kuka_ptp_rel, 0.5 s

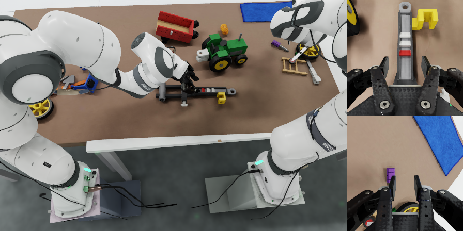R joints 5 -3 -17 -144 12 173 -74, 576 -535 124, 52 -6 -85, 67 -59 45, 33. L joints -37 12 -27 -129 -68 163 100, 325 -116 64, -3 -63 -77, -100 5 0, 57. Camera -235 17 914, 44 -3 -90, -6 -100 0

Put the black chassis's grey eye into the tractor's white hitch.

R: GRIP(33.8)
L: PTP_REL {A1 0.11, A2 3.71, A3 -0.92, A4 1.63, A5 -2.85, A6 2.16, A7 3.89}
L: GRIP(57.1)
